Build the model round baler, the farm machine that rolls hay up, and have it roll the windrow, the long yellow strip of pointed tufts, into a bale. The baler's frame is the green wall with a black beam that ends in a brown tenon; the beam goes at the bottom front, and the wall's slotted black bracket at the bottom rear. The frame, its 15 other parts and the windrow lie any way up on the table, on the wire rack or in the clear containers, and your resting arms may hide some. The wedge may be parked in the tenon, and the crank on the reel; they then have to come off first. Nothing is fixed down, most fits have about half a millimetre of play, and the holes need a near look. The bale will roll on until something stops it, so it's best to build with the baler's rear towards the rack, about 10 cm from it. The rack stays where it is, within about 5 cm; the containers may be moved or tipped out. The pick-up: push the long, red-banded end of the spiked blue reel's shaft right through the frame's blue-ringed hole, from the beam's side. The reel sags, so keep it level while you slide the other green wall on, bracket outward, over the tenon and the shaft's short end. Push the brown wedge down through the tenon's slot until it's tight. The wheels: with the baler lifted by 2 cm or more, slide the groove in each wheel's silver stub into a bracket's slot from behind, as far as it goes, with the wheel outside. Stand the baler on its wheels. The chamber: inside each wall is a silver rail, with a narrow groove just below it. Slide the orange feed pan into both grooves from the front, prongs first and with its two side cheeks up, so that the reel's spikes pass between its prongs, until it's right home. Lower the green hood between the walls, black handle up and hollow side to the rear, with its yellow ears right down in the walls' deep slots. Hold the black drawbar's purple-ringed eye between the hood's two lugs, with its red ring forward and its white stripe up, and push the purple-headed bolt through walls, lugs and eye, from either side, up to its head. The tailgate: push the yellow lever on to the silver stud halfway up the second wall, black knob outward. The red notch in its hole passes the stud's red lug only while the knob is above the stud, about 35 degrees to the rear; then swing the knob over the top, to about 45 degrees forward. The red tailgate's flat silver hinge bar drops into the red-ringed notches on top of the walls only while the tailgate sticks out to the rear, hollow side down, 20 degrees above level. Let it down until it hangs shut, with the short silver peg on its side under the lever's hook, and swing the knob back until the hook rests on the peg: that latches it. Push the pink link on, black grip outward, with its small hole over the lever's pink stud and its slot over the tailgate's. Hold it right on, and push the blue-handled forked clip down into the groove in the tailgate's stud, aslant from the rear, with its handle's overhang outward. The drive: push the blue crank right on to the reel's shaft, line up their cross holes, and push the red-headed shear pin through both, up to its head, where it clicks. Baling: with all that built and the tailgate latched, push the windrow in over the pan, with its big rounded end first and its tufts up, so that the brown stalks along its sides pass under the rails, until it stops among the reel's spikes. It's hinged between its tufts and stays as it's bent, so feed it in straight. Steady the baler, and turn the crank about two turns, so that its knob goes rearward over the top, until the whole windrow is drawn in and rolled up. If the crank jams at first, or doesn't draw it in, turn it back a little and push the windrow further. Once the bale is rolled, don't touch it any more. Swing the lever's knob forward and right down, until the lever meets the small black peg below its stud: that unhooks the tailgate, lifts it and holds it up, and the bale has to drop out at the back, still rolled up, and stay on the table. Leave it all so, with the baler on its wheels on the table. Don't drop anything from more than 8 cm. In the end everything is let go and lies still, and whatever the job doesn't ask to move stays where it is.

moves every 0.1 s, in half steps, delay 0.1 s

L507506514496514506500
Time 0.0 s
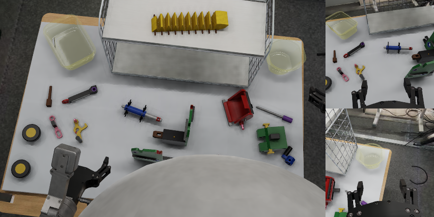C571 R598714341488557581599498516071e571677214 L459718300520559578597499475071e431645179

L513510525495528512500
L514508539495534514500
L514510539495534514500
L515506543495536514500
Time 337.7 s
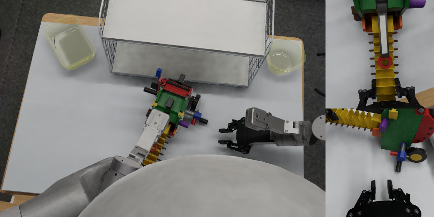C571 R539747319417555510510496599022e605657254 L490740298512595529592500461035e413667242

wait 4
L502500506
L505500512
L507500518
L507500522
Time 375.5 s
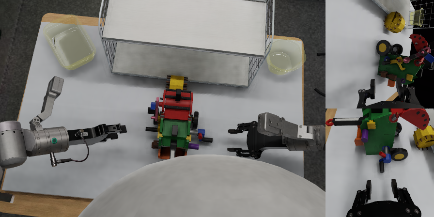C571 R544742315417555510509495599039e612653249 L474734318578556526556418511040e401658236

hold
hold
hold
hold
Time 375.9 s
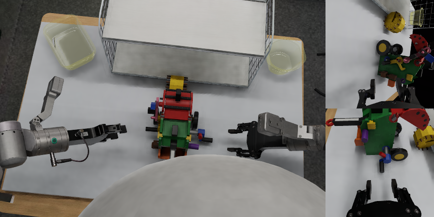C571 R544741315417555510509495599039e612653249 L474734318579556526556418511040e401658236

done
